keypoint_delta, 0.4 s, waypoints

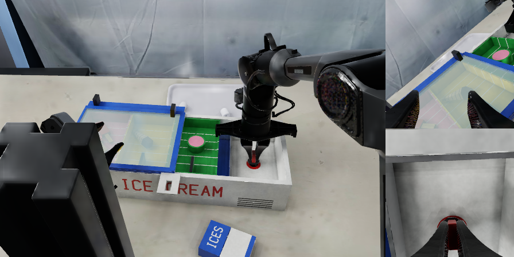R 135 543 531, 8 100 4, 99 -8 -9, 8. L -157 430 457, 50 18 85, 70 50 -51, 45. Camera 592, 0 66 75, 100 0 0

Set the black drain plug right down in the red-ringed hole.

R502505480502495535487497537 L500500500503502498497498502
